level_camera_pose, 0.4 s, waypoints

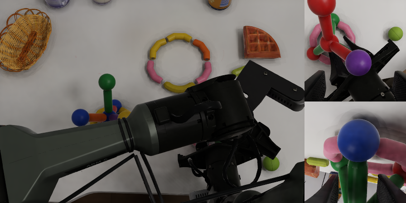R 132 751 208, 6 63 77, -97 21 -10, 36. L 132 592 180, 25 95 20, 78 -7 -63, 64. Camera 805, -1 93 36, 100 1 0
R533688302506563577403521490036 L533648295525595520578493437064

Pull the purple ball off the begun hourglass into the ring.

R533688302506564577403521490005 L533651295523595521578495438064
